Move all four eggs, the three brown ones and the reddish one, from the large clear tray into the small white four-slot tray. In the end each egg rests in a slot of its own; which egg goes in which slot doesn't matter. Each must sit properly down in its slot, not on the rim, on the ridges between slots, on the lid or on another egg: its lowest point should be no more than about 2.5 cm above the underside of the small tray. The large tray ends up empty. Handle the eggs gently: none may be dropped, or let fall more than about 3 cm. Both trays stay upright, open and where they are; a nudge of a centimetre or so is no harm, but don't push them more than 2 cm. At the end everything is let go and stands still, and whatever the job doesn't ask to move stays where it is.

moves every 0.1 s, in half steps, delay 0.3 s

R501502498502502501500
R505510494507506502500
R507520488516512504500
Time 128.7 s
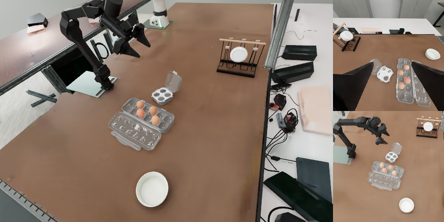C549 R467586412570564469459500409087

R509532483525518505500
R509540476530526508500
R512550471534532508500
R512558469539536511500
R508566466541542512500
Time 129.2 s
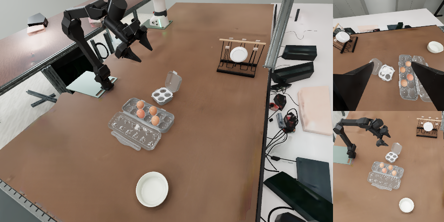C549 R469590409565570470451509413086

R508570464542548514500
R503574463542552514500
R500576465542556514500
R495578464541558517500
R492580467539560517500
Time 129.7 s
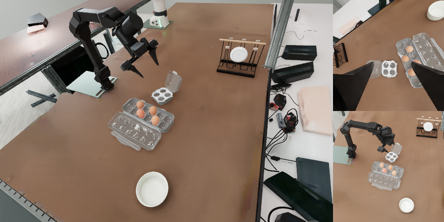C549 R471606401546586476422526444086

R489578472535558519500
R487574472531556520500
R486570475527554519500
R483564480522552518500
R484556482520546517500
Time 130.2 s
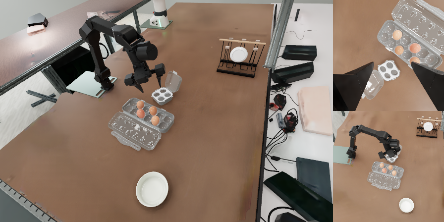C549 R469626392521597488402521498086

R486548488515540516500
R486540490512532513500
R489528493509524510500
R494516495506514505500
R498506499501506502500
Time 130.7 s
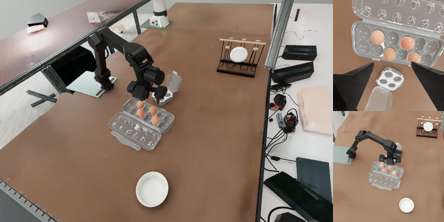C549 R465641387502600501408502539086

hold
hold
hold
hold
hold
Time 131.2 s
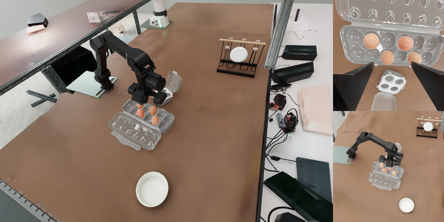C549 R464644387499600503412497547086

hold
R506508498500500500495
R514520498500500500495
R516526497500500500492
R511526497500500500492
R506528500501500502492
R504530501501500502492
R502530499500500500492
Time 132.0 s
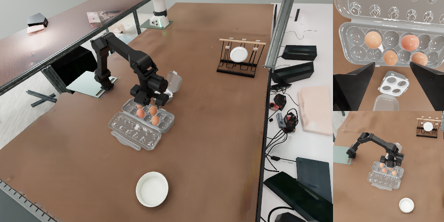C549 R466648386499600503412498547066

R500530500500500500492
R500526500
R500522500500500500492
R500514500
R498510501500500500495
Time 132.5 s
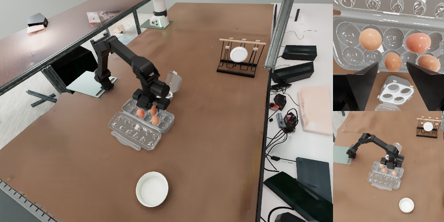C549 R467654387499600503412497547057

R500504500500500500492
R498502501501500502492
R499500498500500500492
R500500500500500500492
R500502500500500500492
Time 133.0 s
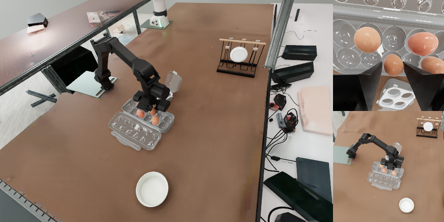C549 R466657387499600503412498547046

R500502500500500500492
R500500500500500500495
R500500500501500502495
R500488500500500500506
R500476500
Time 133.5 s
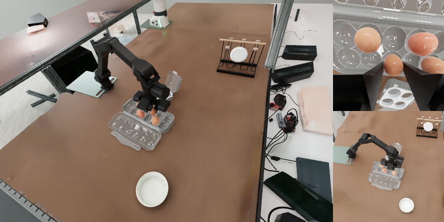C549 R467657386499600503412498547039

R500470500
R500468500
R500468500
R500468500
R500468500
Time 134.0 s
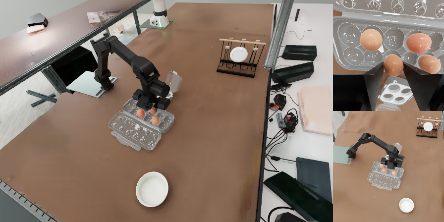C549 R467653386499600503412498547039

R502476499
R502488499
R502496501
R498500501
hold
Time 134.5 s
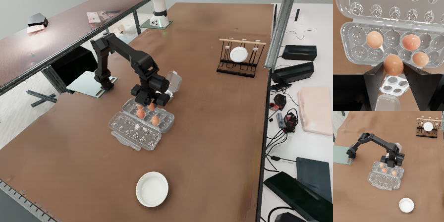C549 R467646386499600503412497547039

hold
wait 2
R505500511
R518498538500504500500
R531496574500510500500
R538496603500514500500
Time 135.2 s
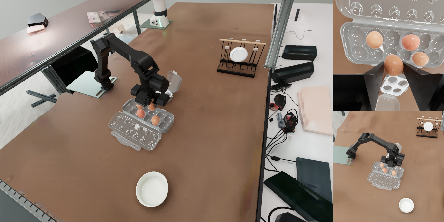C549 R467646386498600503412497547039

R539498620500516500500
R529498623500516500500
R518498616500514500500
R509498591500512500500
R504500555500508500500
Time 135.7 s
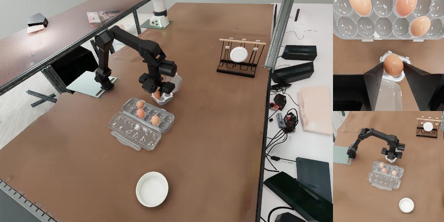C549 R474645408498600502417497555039

R500500521
R499500504
hold
hold
hold
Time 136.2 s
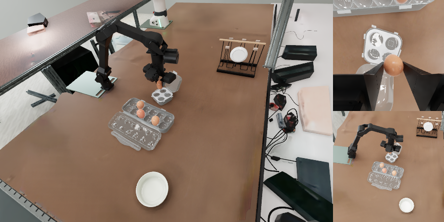C549 R476645424497600502421497561039

R506506500
R514508498
R516514499
R514516498
R510518499
R506520500
R502520499
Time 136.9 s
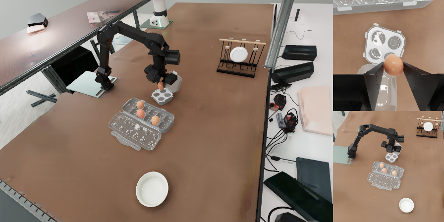C549 R478647424497600502421497561039

R500520500
R500514500
R500508500
R500504500500500500514
R500502500500500500510
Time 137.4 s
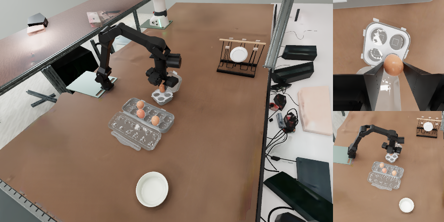C549 R479651424498600501421497561039

R500500500500500500506
R500500500500500500494
R501500502500500500506
hold
hold
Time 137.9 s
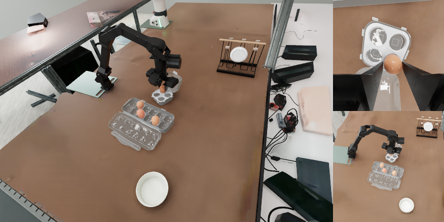C549 R479652424498600501421497561050

hold
R500488500
R500478500
R502470499
R500472500
R500476500500500500508
R502476499500500500508
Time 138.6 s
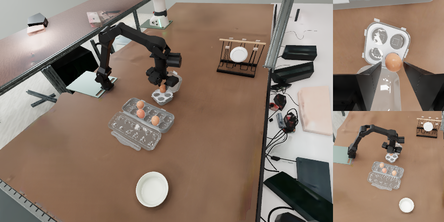C549 R479649424498600501421497561050

R500484500500500500505
R501494502
hold
hold
hold
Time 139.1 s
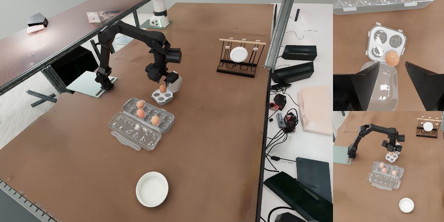C549 R479644424497600502421497561057

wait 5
R493502490
R472502464500498500500
R447502435500496500500
R421504413500494500500
R403506408500492500500
R395508417502492499500
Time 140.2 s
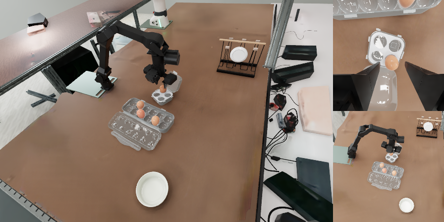C549 R476644419497600502421497561056

R399510435500492500500
R417508454
R448506474
R478502490
R495500497
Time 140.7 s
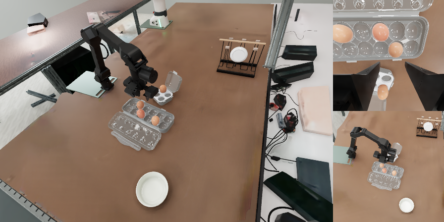C549 R450646399498600503417497555056

hold
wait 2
R504510499
R504522499
R504530501
R502530499
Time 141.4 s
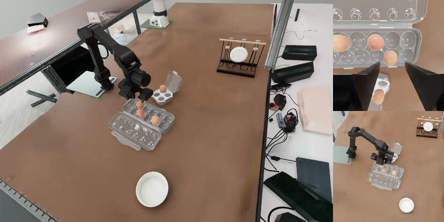C549 R448646398499600503417497555056

R500530500500500500496
R500530500
R500524500
R500520500
R498514501
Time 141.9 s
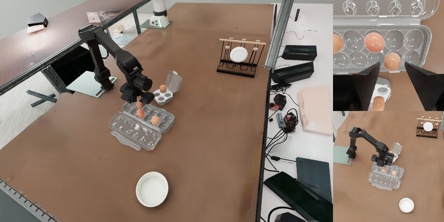C549 R448653398499600503417498555052

R500510500
R500504500500500500495
R500502500502500499495
R500500500500500500492
R502500499500500500492
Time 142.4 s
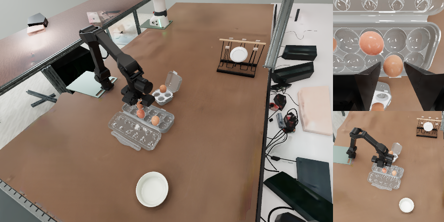C549 R448657398499600503417498555051

R498502501501500502492
R500500500500500500492
R500500500500500500495
R499502502500500500495
R500488500500500500506
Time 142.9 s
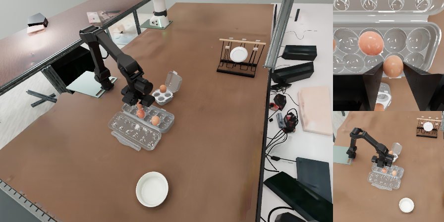C549 R448657398499600503417497555040

R500476500
R501468498
R501468498
R502468499
R502468499
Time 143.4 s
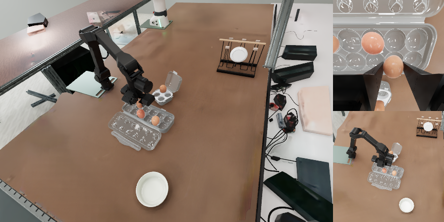C549 R448654398499600503417497555040

R500468500
R502476499
R502488499
hold
hold
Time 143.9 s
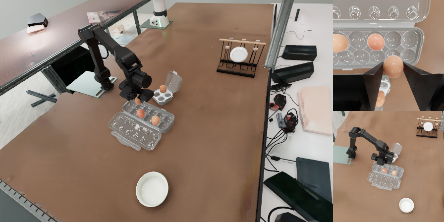C549 R448646398498600503417497555040

hold
R518496503501494496500
R565486516503480489500
R621476532507464481500
R657468555511454474500
R658468573513452473500
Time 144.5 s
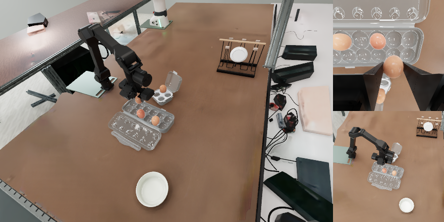C549 R453645398501600504414499551040

R632474575512458478500
R584484556508472485500
R534494523502488493500
R506500505
hold
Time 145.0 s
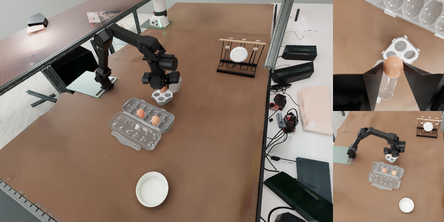C549 R486639414517597517403514519040

hold
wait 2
R502512499
R499522498
R499528498
R500530500
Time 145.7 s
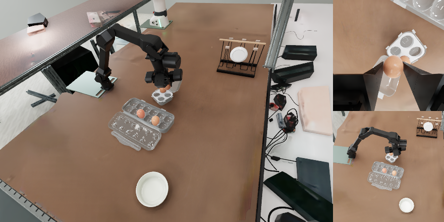C549 R487640414518597517403514518040

R499530498
R499530498
R499530498
R498530501
R500526500
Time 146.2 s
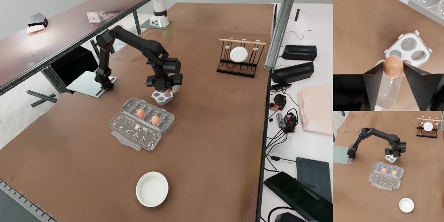C549 R487646414518597517403514518040

R500520500
R500514500
R498508501
R500504500500500500514
R500502500500500500509
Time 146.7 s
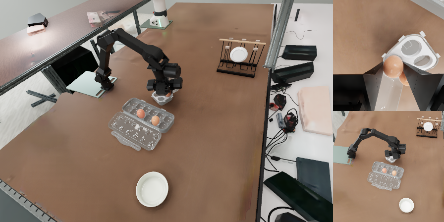C549 R487652414518597517403514518040

R500502500501500502505
R499500498500500500494
R500500500500500500506
hold
hold
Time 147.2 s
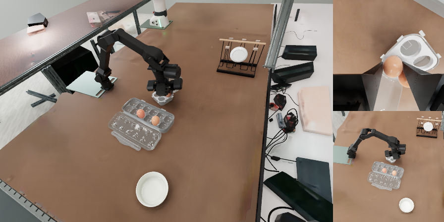C549 R487653414517597517403514518046

hold
hold
R498488499
R496476495
R494472495
R494474495
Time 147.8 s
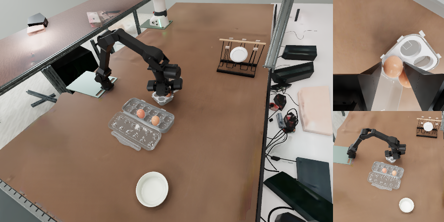C549 R487653414517597517403514518048

R494474495500500500510
R494472495500500500509
R493470496500500500505
R495478497
R498490499
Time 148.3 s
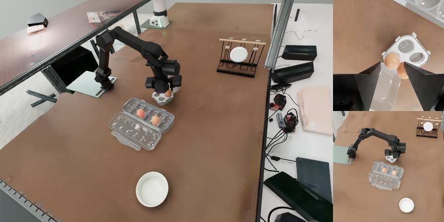C549 R485646413517597517403514518060

R498496501
hold
hold
hold
hold
